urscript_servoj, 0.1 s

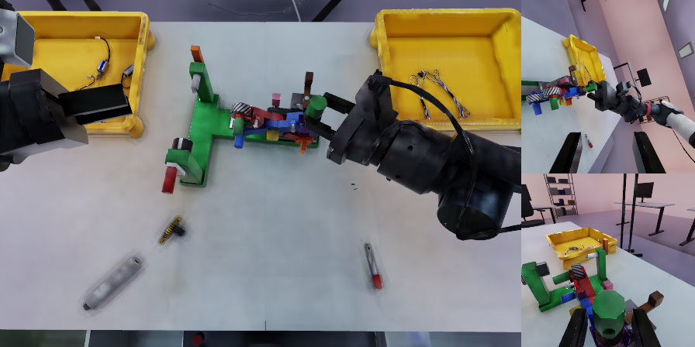R joints -45 -67 70 -104 -65 -24 -102, 376 -89 186, 57 79 -21, 81 -59 -1, 40. L joints 3 71 3 -123 143 37 112, 309 158 323, 37 -90 -22, -31 -34 89, 45. Camera 143 3 602, 29 0 -96, 1 -100 0
servoj([-0.7925, -1.1709, 1.2212, -1.8111, -1.1328, -0.4272, -1.7758]) # right
rq_move(28) # right
servoj([0.0452, 1.2338, 0.0532, -2.1514, 2.4889, 0.6483, 1.9592]) # left
rq_move(2) # left

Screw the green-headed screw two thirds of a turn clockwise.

servoj([-0.7713, -1.2396, 1.1901, -1.8974, -1.1697, -0.4111, -1.7988]) # right
rq_move(25) # right
rq_move(0) # left
